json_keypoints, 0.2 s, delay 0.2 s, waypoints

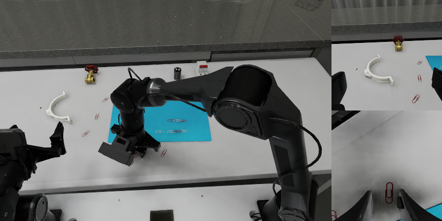R 188 65 17, -2 -2 -100, 48 88 -2, 26. L 181 295 150, 98 4 -19, 3 -100 -4, 100. Camera -148 -5 596, 64 -2 -76, -4 -100 0
{"right": {"points": [189.8, 66.9, 136.7, 176.6, 44.4, 17.3, 198.7, 85.0, 16.2]}, "left": {"points": [62.9, 290.4, 172.7, 182.6, 235.3, 147.8, 178.7, 354.9, 152.1]}}

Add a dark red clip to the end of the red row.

{"right": {"points": [190.8, 66.7, 123.5, 178.1, 45.4, 3.8, 200.8, 86.3, 3.3]}, "left": {"points": [63.0, 290.4, 172.7, 182.7, 235.2, 147.8, 178.8, 354.8, 152.1]}}
